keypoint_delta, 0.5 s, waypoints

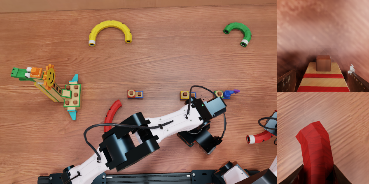R 470 806 174, 28 87 41, 83 -1 -55, 29. L 194 891 140, 16 97 -20, -74 -1 -68, 59. Camera 908, -1 94 34, 100 1 0

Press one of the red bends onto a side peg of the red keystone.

R500500500524500484476500516 L498496499498501498505499504
